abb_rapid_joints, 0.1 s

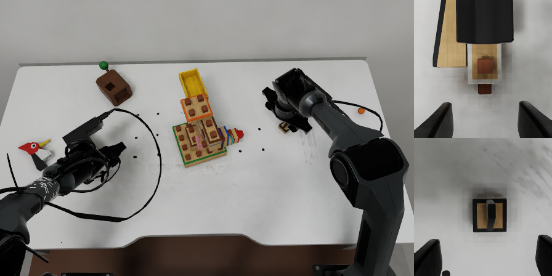R joints 18 123 -91 -19 58 78, 435 -221 73, 17 -20 -96, -79 -61 -1, 63. L joints -14 91 -43 33 36 -79, 303 292 80, 29 22 -93, 61 -79 0, 45. Camera -1 4 850, 44 0 -90, -2 -100 -1
T_ROB_R: MoveAbsJ [18.4,123.1,-91.3,-18.6,57.7,78.2], vmax, fine, tool0;
T_ROB_R: g_MoveTo 62.6;
T_ROB_L: MoveAbsJ [-14.1,90.8,-42.7,33.4,35.8,-79.0], vmax, fine, tool0;
T_ROB_L: g_MoveTo 45.5;

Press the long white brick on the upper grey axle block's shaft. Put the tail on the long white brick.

T_ROB_R: MoveAbsJ [18.2,124.0,-92.1,-18.5,58.8,78.3], vmax, fine, tool0;
T_ROB_R: g_MoveTo 62.1;
T_ROB_L: g_MoveTo 46.0;
